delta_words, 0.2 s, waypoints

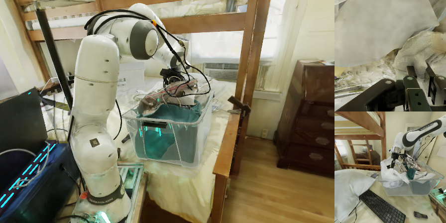R 1 380 1051, -21 92 33, -90 -31 31, 10. Camera 657, -3 46 89, 100 6 0

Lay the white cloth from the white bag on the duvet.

R right 18 up 51 near 7 tipnear 8 cw 2 tipright 6 close 10
